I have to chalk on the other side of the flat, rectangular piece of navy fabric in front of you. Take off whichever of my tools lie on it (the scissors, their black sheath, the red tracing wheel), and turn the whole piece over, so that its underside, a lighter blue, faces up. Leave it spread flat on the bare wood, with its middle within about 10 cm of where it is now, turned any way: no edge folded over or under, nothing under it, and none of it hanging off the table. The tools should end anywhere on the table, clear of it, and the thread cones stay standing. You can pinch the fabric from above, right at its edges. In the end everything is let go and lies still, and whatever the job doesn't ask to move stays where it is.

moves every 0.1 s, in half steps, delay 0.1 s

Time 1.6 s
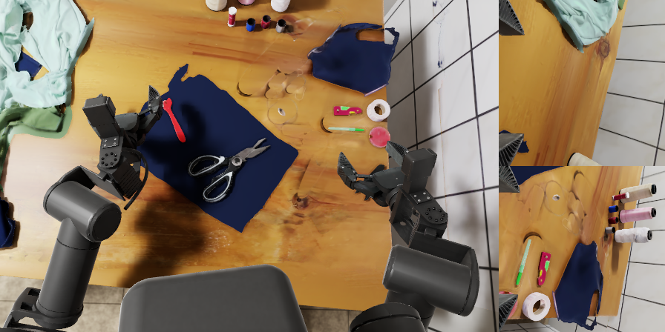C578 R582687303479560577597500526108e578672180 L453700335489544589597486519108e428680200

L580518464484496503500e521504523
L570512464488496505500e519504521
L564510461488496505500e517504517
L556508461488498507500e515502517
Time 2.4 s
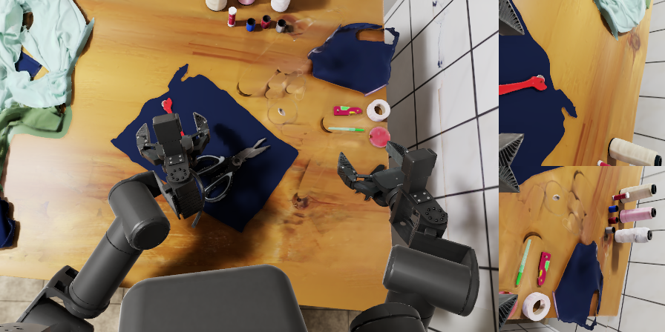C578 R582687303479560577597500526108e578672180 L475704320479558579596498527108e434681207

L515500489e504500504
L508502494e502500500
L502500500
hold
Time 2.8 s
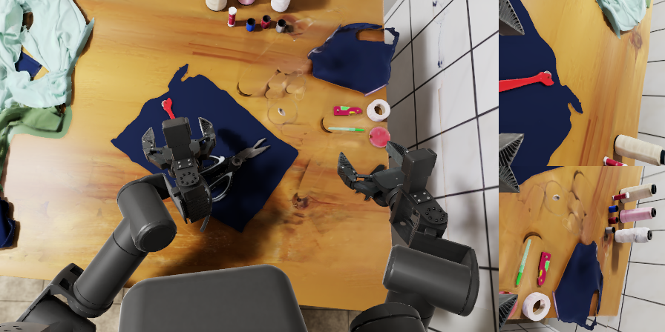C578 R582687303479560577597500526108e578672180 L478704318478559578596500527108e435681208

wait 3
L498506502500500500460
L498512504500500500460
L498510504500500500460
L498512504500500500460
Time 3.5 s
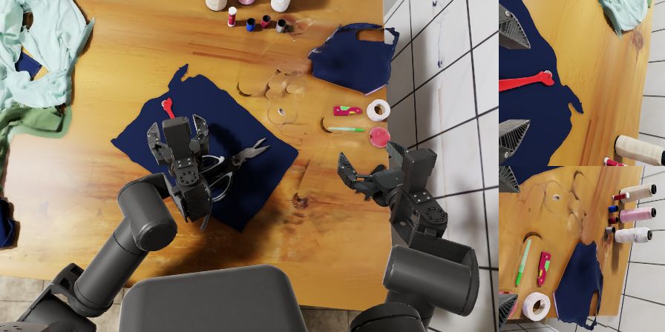C578 R582687303479560577597500526108e578672180 L478706319478559578596500527070e435681208

L498512506500500500464
L498510504500500500475e483498511
L498510504500500500487e479496513
L496512506
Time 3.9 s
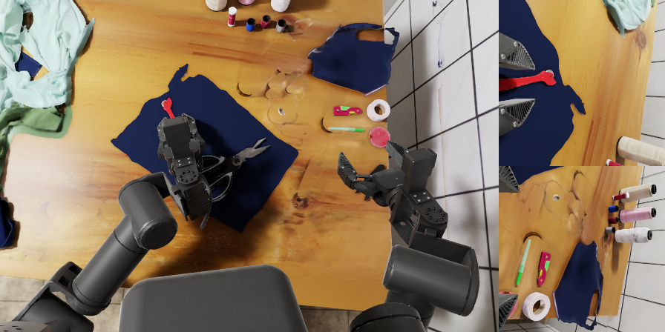C578 R582687303479560577597500526108e578672180 L477708320478559578596500528036e434681209

L498510504
L498510504
L498512504
L498510504
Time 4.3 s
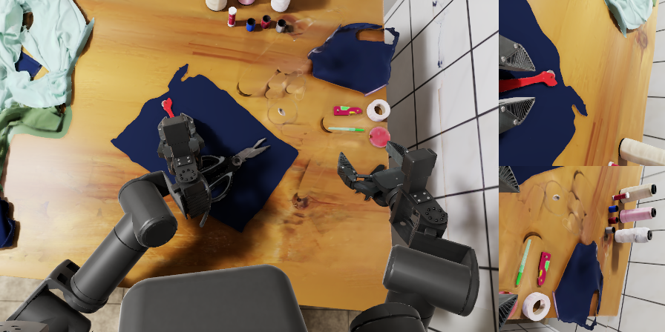C578 R582687303479560577597500526108e578672180 L477710320478559578596500528035e433680210

L498506502
L498504502e485498509
L498506502e485496511
L498504504
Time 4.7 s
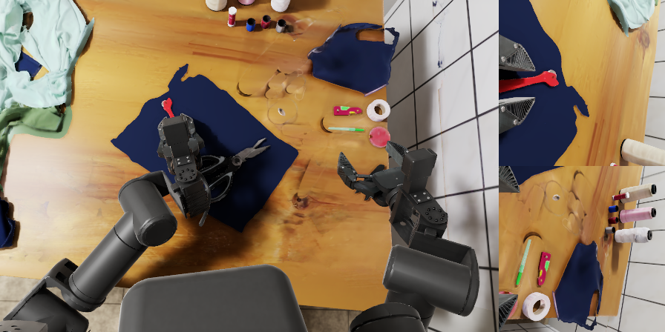C578 R582687303479560577597500526108e578672180 L477711321478559578596500528035e432680211

L500504502
L500506502
L500506502
L500506502
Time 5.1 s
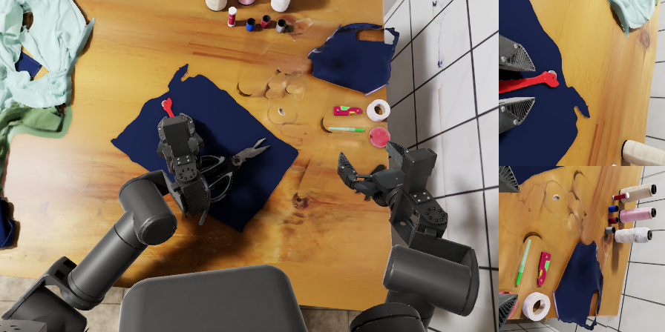C578 R582687303479560577597500526108e578672180 L476712321478559577596500528035e431680211

L500504504
L500506502
L500506502
L500508500e488498507
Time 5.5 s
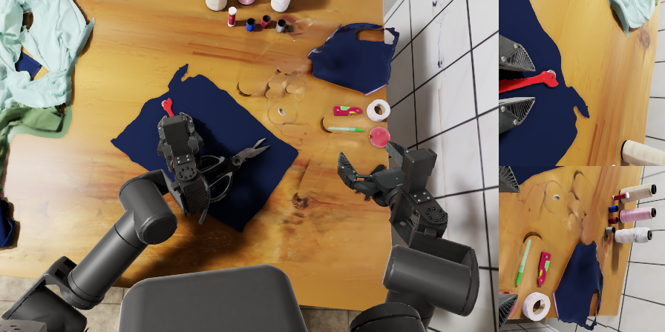C578 R582687303479560577597500526108e578672180 L476713322478559578596500528035e431680212

L500500500
L500500500500500500500
hold
hold
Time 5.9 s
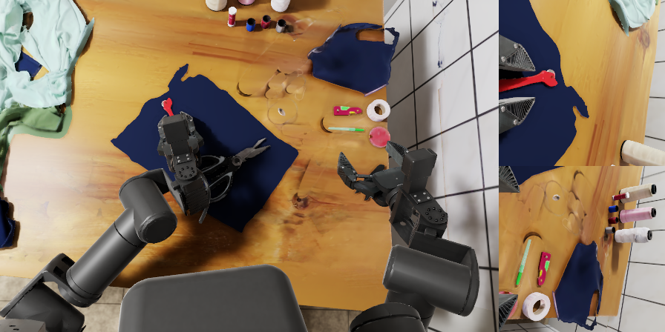C578 R582687303479560577597500526108e578672180 L476713322478559578596499528035e430680213

hold
L500500498
L500500498500500500466
L500500500500500500466
L500500500500500500477
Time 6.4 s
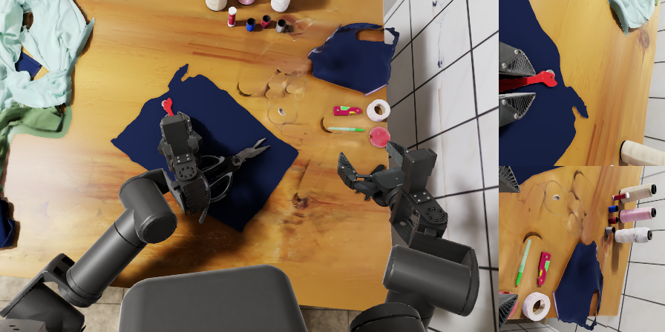C578 R582687303479560577597500526108e578672180 L476712322478558578596499528018e430680213

L500500498500500500489
L500500498500500500489
L500500500500500500489
L500492500
L500484500
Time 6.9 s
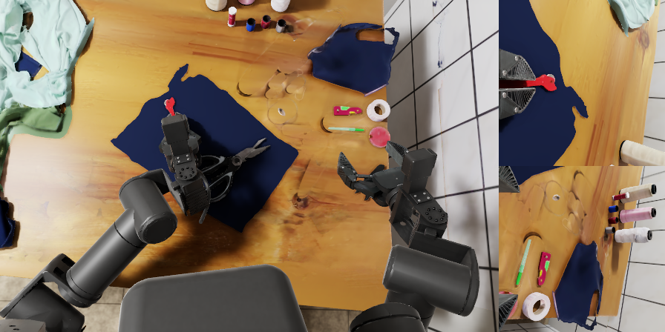C578 R582687303479560577597500526108e578672180 L476712322478559578596499528012e430680213

L500464502
L498446504
L498460508
L500482508
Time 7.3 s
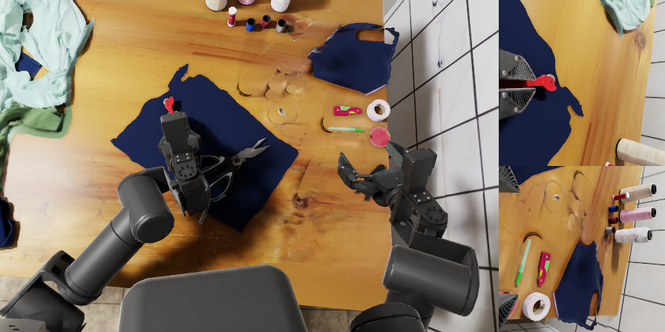C578 R582687303479560577597500526108e578672180 L476707321478559577596500528012e430680214

L500494504
L500494504
L500494504
L500496502
hold
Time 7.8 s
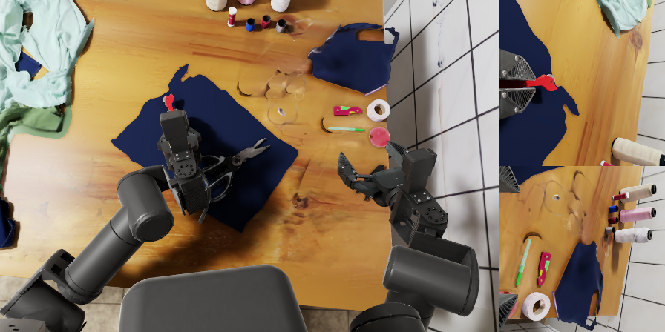C578 R582687303479560577597500526108e578672180 L477706322478559578596499528012e429679214

hold
L475488487500504500490
L451478473500510500490
L436476467500512502490
L463486478500506500490
L461496478500506500490e468490460
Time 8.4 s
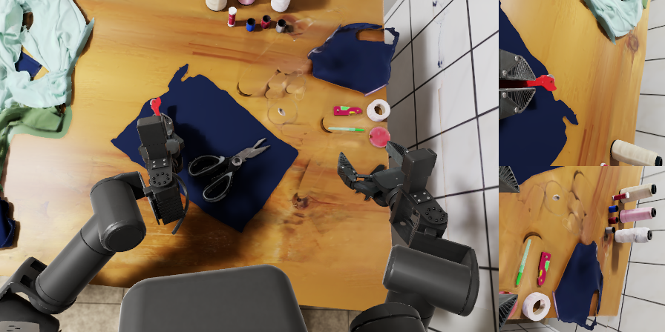C578 R582687303479560577597500526108e578672180 L468701317482559579597499522012e419677209

L450502467500510500490e447478445
L430502460500510502490
L436502461500512502490
L434502462500510502490
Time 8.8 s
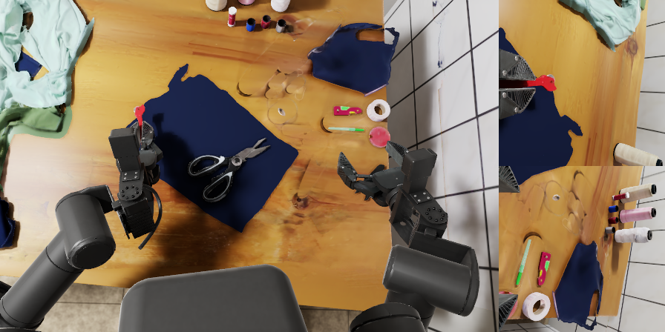C578 R582687303479560577597500526108e578672180 L458701311488558580599499515012e407671200

L436504461498510500490
L459504474498506502490
L459504474498506502490
L450502467500510500490
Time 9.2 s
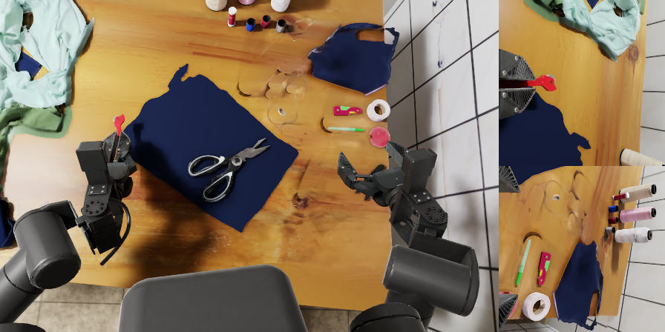C578 R582687303479560577597500526108e578672180 L447701305493559581600499509012e394660192

L434504460500512502490
L461506472498508502490
L459510472498506502490
L450506465500510500490
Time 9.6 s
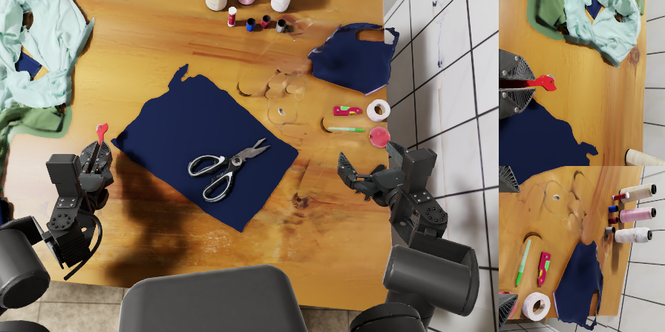C578 R582687303479560577597500526108e578672180 L438701300499558581600499502011e383645185

L436512459498512502490
L461512472496508502490
L469528478e503486476
L479534485498504500490e509500476
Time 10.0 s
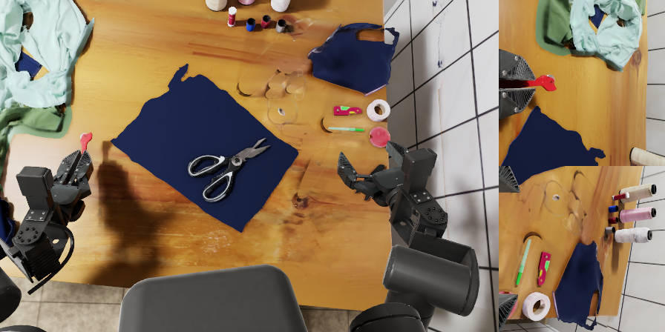C578 R582687303479560577597500526108e578672180 L429702295504558581600499496011e378632180

L475540483
L479530489
L485526489500502502490
L489522489
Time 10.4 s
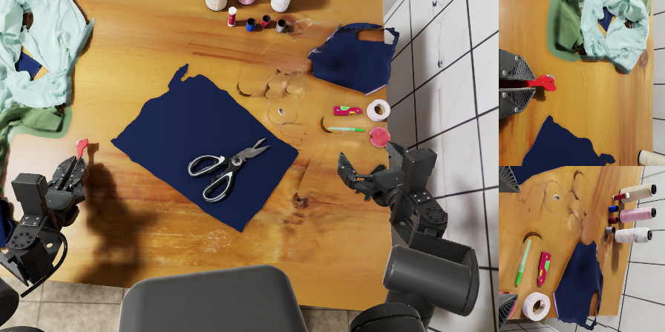C578 R582687303479560577597500526108e578672180 L425708292505558581600500494011e380632176

L491518489
L496516494
L500518496
L500518498
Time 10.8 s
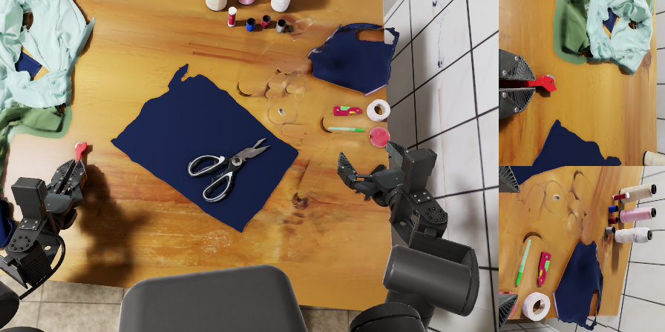C578 R582687303479560577597500526108e578672180 L424711291505558581600500494011e380632175

L500518498
L500512498
L500506498
L500502500
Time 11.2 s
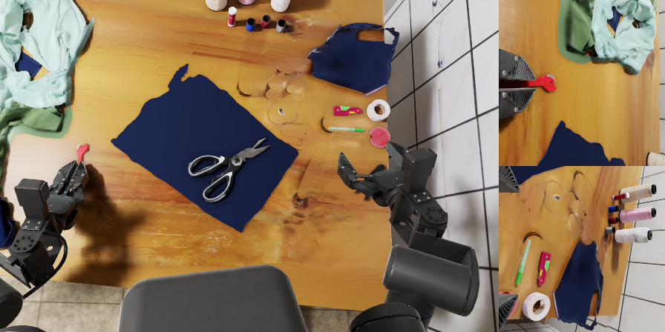C578 R582687303479560577597500526108e578672180 L424713291505558581600500494011e380633176

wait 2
L502502498498500498518
L502504496498500498518
R480504499498484494495 L500476498500500500515
R460510498497468490495 L500446498500500500506
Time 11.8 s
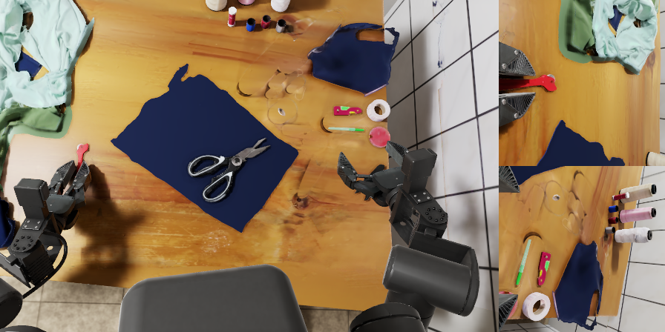C578 R581687303476560576595499530107e581670180 L424712291506559581600499494027e380632175

R458514494495466488492 L491430512500502500508
R462514494495470488494e568466502 L481432521500500500507
R472510497496478492500e552474503 L483448519502500502505
R474512495494478492494 L476458529502502502505
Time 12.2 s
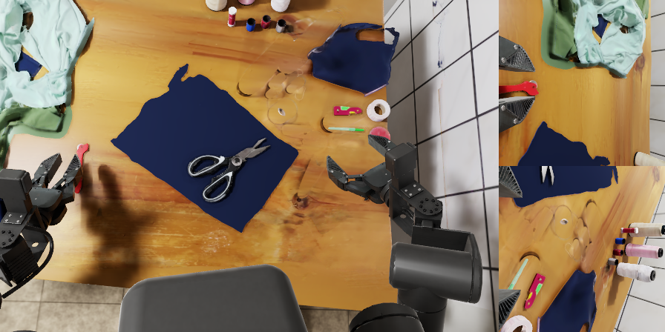C578 R573688303466564569587493548100e591666180 L421701293506559581600499494033e378627175

R466512494494474492495 L466462538
R472508497496478492500 L468466536
R472510497496478492494 L466468540
R464512496497472490495 L462470546
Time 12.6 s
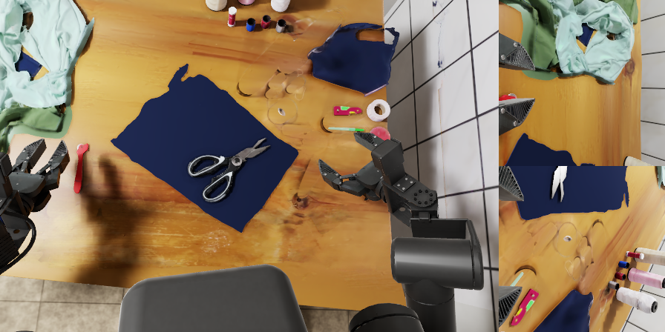C578 R567690302459568561578490562095e599662183 L416694299506559580600499493037e377625176

R474510499496478492500 L466470542
R474508499496478492494 L483454521
R466508498497472490495 L496434506
R472506501498478492500 L500440504e507506486
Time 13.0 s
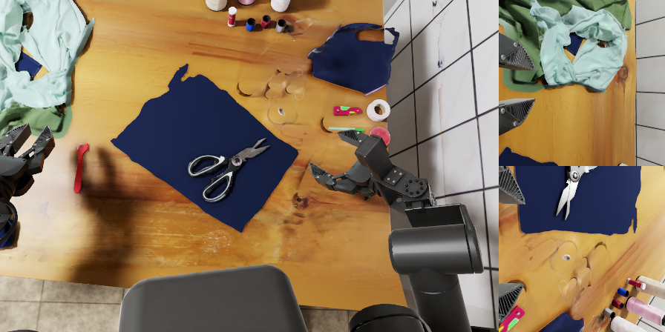C578 R561692301453572551564488576089e607657188 L411687305506560580600499493037e376624179

R470506500498476492493 L500472502e504508492
R460510496497466488494 L502490502
R458510498495464486492 L502494502
R460510500495464488494
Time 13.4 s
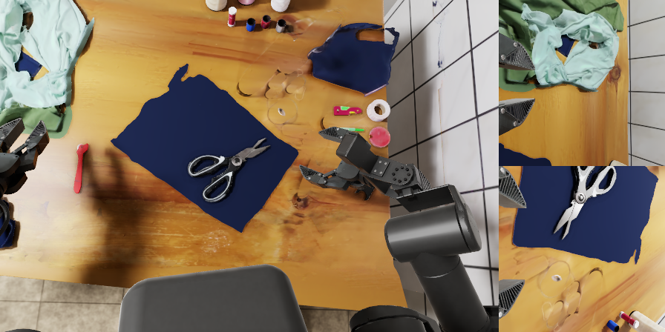C578 R554694300449577539546486588082e614652197 L410682305506559581600499493037e377625177

R460508500497464488492
R462510500497466488494
R462508500497464488492
R466508502497464486494
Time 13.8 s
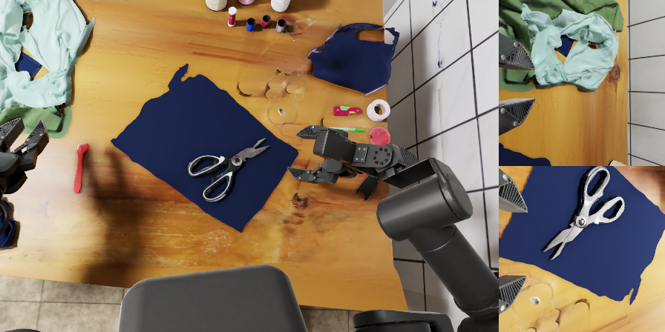C578 R545696299448582523521487597074e620646211 L410682305506559581600499493037e377625177

R468508502497466486492
R466508502499466488494
R454510504499464488492
R444514501497464488494
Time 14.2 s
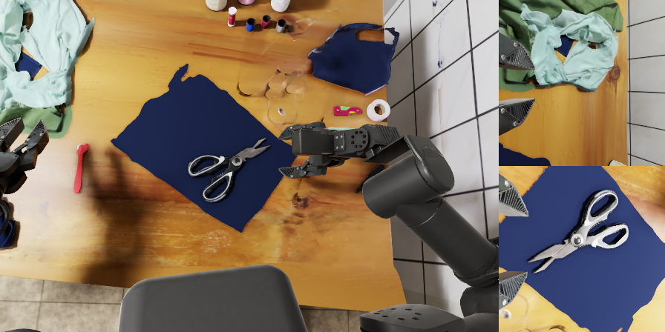C578 R538699298452588507494489599066e619643225 L411681305506559581600499493037e377625177

R442514501497464490491
R448514501497466490494
R470508504498480494500
R474506505498482494494
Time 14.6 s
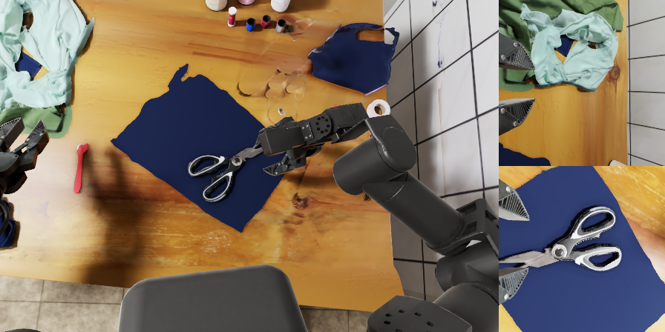C578 R528702298459591493470493595058e612647237 L411681305506559581600499493037e377625177

R476510501498478492494
R470508500498478494500
R484504503500488496500
R488504503500490498495
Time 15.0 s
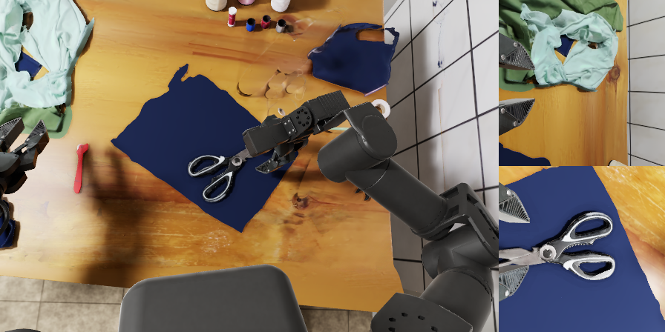C578 R523704298465593487457496590052e607648244 L411681305506559581600499493037e377625177

R488506499498490496495e493488524
R486506501498490496500e491486528
R488502503500488496500
R488504501498488496500
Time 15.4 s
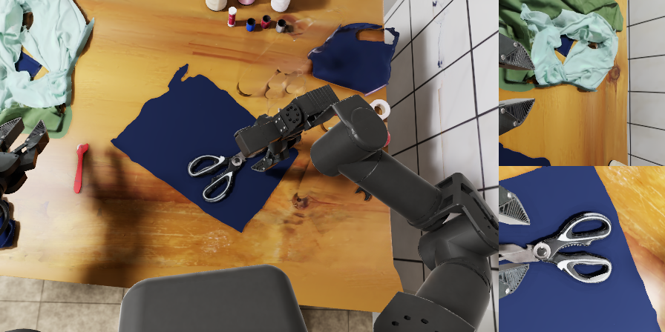C578 R521705298468593484450498587048e605647248 L411681305506559581600499493037e377625177

R488506499498490496500
R492504502500494498500
R496500502e501486512
Re504486508
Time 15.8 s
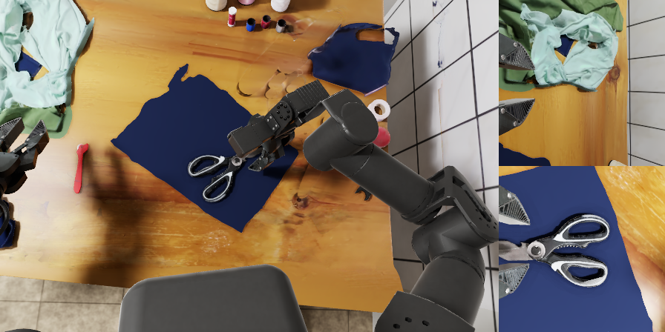C578 R519706297471594481445500583048e603647251 L411681305506559581600499493037e377625177

R504500502
hold
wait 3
R498506500
R498510500
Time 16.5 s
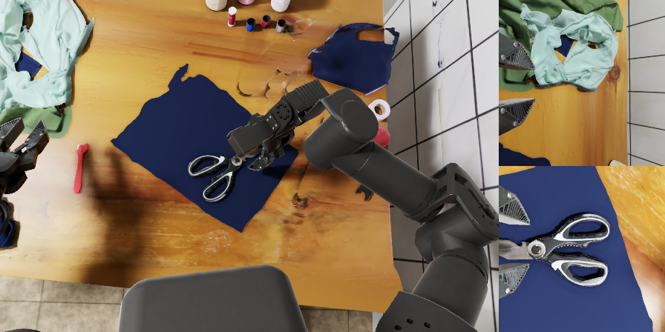C578 R519706298471594481445500583048e603646251 L411681305506559581600499493037e377625177

R498514502
R496510500
R496510500e500492508
R496514500e500490508
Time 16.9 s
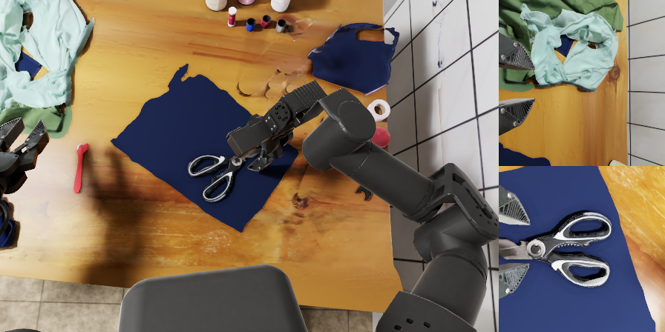C578 R518708298471594481445500583048e603646252 L411681305506559581600499493037e377625177

R500514504
R500508502
R498508502500498500500
R496510502
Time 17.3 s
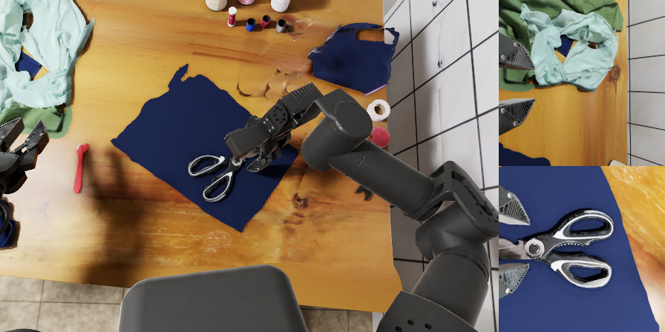C578 R518710298471594481445500583048e603645252 L411681305506559581600499493037e377625177

R496512502
R496508502
R498510500
R498514500
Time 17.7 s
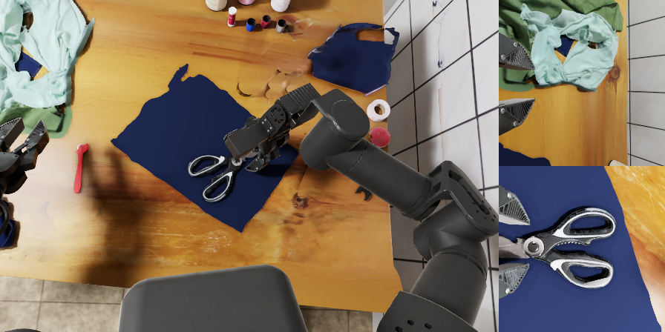C578 R518712298472594481444500583048e602646252 L411681305506559581600499493037e377625177

R498516500
R498510500
R498508500
R498506500e500494506
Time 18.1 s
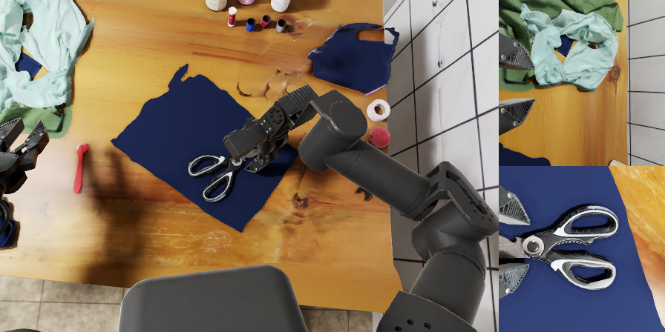C578 R518714299472594481444500583048e602646252 L411681305506559581600499493037e377625177

R498506498e500494506
R500500500
hold
hold
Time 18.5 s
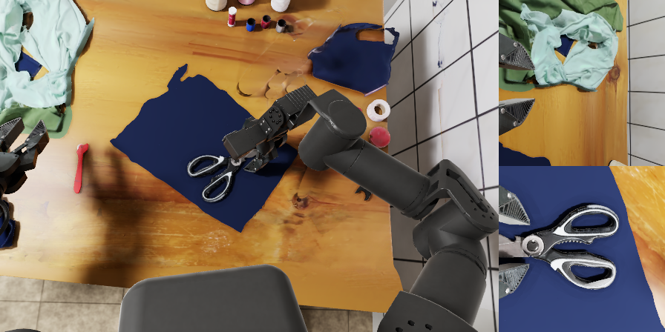C578 R517714299471594481444500583048e602646253 L411681305506559581600499493037e377625177

hold
R500498500
R500494500
R500494500500500500460
R498496500500500502460
R500498500500500500462
R500500500500500500475
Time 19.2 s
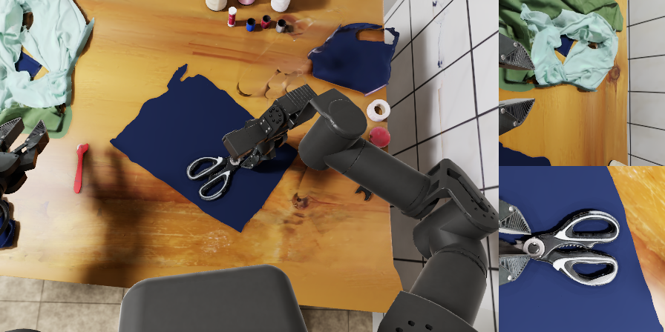C578 R517713298471594481444500583025e602645253 L411681305506559581600499493037e377625177

R500500500502500500475
R500500500502500500475
R500492500
R500484500
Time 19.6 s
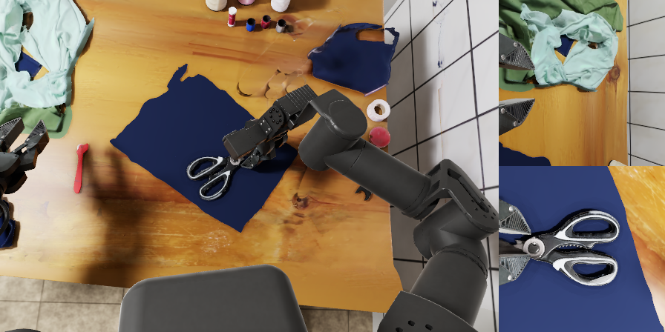C578 R517713298471594481444500583025e602645253 L411681305506559581600499493037e377625177

R500464502
R498446504
R498462506
R498486506
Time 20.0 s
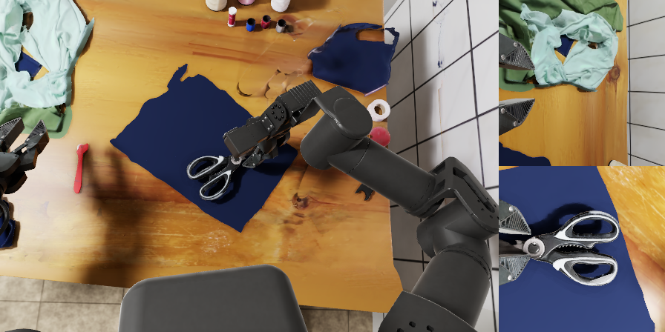C578 R517707298472594481444500583025e603644254 L411681305506559581600499493037e377625177

R500496504
R498496502
R498496502
R500496502
R498498502
hold
R521488483500504500490
R544478466500506500490
R552480461500508500490
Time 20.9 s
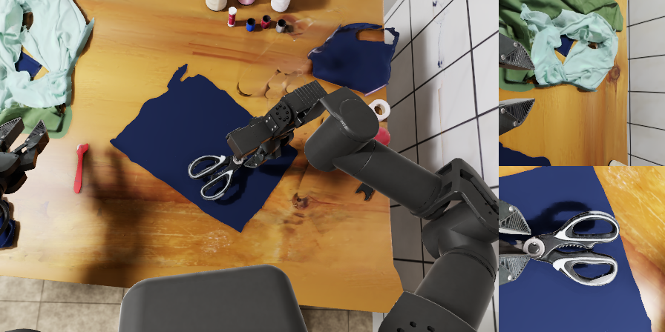C578 R521703295471594482446499584025e607641250 L411681305506559581600499493037e377625177

R554490459498508500490
R557496453498508500490
R556500455500510500490
R557502453500510498490
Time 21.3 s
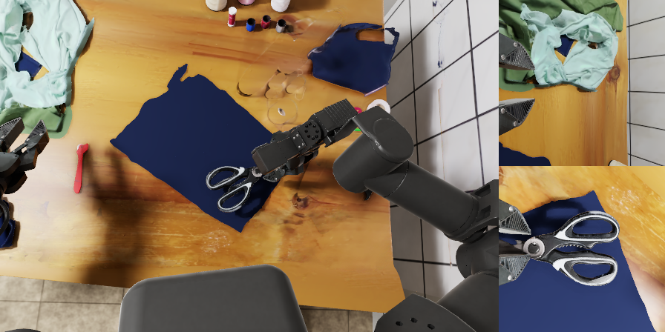C578 R531701288469594484451499587025e617635242 L411681305506559581600499493037e377625177

R559504451498510498490
R557504453498508500490
R556504455498508498490
R561504453498508498490
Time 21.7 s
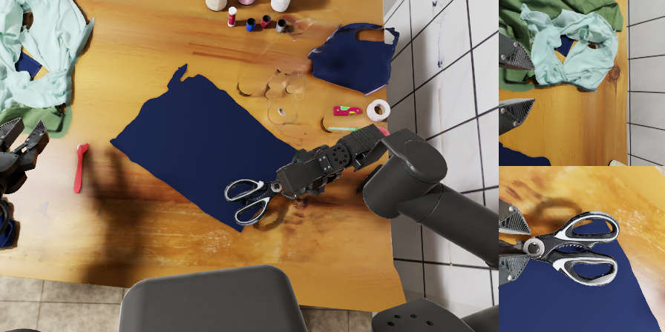C578 R542702279468594486457499590025e626624230 L411681305506559581600499493037e377625177

R557502453500508500490
R559504453498508498490
R561504449498508498490
R559504451498508498490
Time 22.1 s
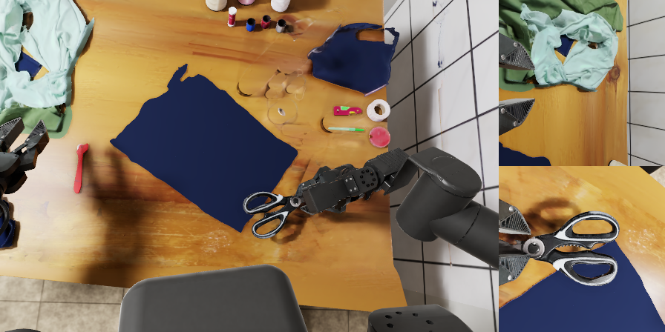C578 R553701271467594489463498593025e631608220 L411681305506559581600499493037e377625177

R561504449496508496490
R559504449496508498490
R557504451498508498490
R559508451498510498490e483424477
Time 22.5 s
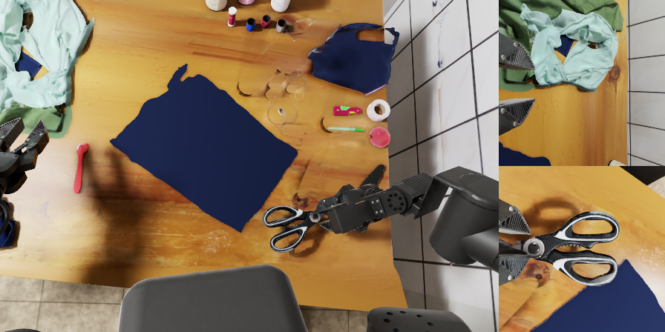C578 R564701262467594491468498595025e630590213 L411681305506559581600499493037e377625177

R559510447496510500490e481430481
R559512449496510498490
R546526462496508498490
R532534472
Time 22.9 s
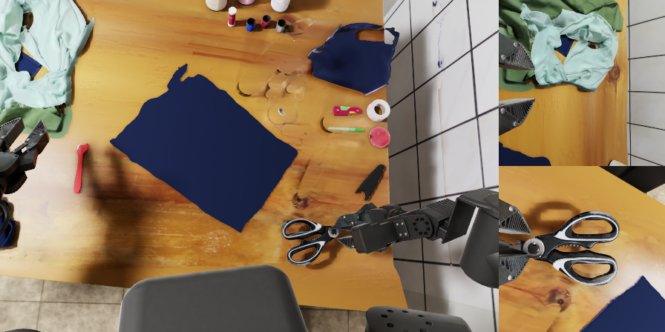C578 R575703254467594493475499597025e627578209 L411681305506559581600499493037e377625177

R521534479
R515528483
R511522485
R509518486
